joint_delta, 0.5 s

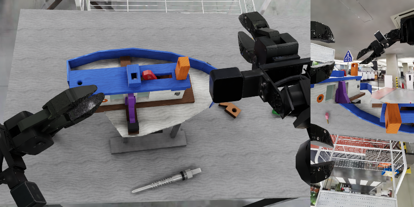R joints -69 -72 81 -142 20 64 32, 553 -246 333, 87 8 -49, 48 14 87, 30. L joints -61 65 -102 -113 -31 -6 44, 419 50 311, 45 -86 24, 11 -21 -97, 42. Camera 153 3 867, 40 -10 -91, -6 -99 8

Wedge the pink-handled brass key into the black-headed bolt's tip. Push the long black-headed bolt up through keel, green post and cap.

R841571113607097524111499 L642489475440666590625501
